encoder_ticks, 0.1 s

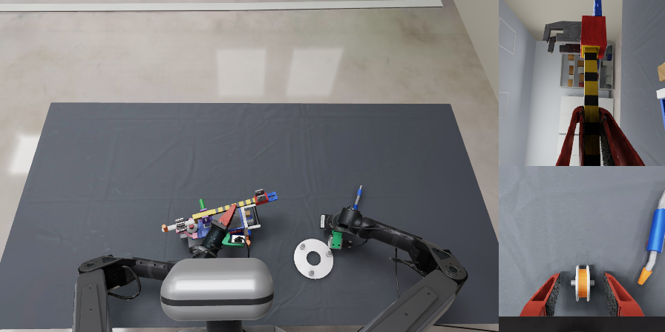R joints 14 120 -65 -39 -70 -108, 424 -362 22, 27 -3 -96, -13 -99 -1, 52. L joints 3 155 -46 131 73 11, 412 -5 226, 86 -51 1, -1 -3 -100, 12. Camera 65 -30 1208, 45 -3 -89, -3 -100 2
2208,3410,1314,1605,1257,816,52,2088,3814,1523,3540,2875,2172,12

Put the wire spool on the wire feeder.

2209,3416,1310,1608,1250,814,9,2088,3814,1523,3540,2875,2172,0
